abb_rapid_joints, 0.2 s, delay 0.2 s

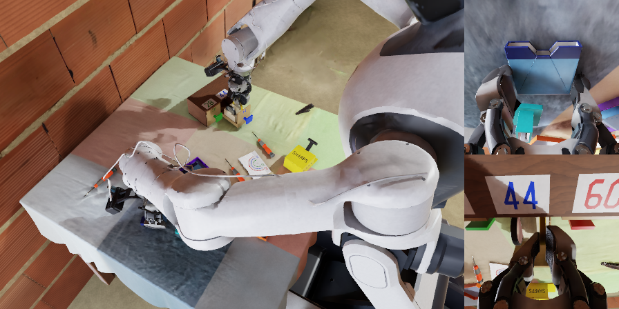R joints 22 -77 -63 -71 82 31 29, 487 -198 66, 6 -2 -100, -28 -96 0, 7. L joints 8 -63 21 -53 -41 39 -45, 495 267 11, 1 0 -100, 42 -91 0, 68. Camera 69 600 969, 29 -52 -80, -87 -48 0
T_ROB_R: MoveAbsJ [21.9,-76.6,-63.2,-71.4,81.8,31.5,29.0], vmax, fine, tool0;
T_ROB_R: g_MoveTo 6.8;
T_ROB_L: MoveAbsJ [8.1,-62.6,21.3,-52.7,-40.5,39.4,-45.1], vmax, fine, tool0;
T_ROB_L: g_MoveTo 67.9;

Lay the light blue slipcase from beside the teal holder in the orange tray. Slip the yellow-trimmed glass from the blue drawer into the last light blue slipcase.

T_ROB_R: MoveAbsJ [27.9,-75.6,-63.0,-75.8,82.0,33.3,30.8], vmax, fine, tool0;
T_ROB_R: g_MoveTo 0.0;
T_ROB_L: MoveAbsJ [2.4,-59.1,21.6,-61.4,-39.2,42.1,-46.5], vmax, fine, tool0;
T_ROB_L: g_MoveTo 27.1;
